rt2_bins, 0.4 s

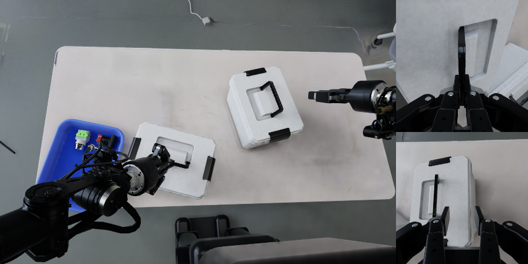R 456 -196 241, 41 39 -82, 26 -92 -31, 39. L 267 215 183, 36 -44 -82, 85 -21 49, 7. Camera 144 194 865, 30 -8 -95, 0 -100 8

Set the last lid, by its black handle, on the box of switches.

0 128 128 128 128 128 128 140 128 128 128 128 128 128 141
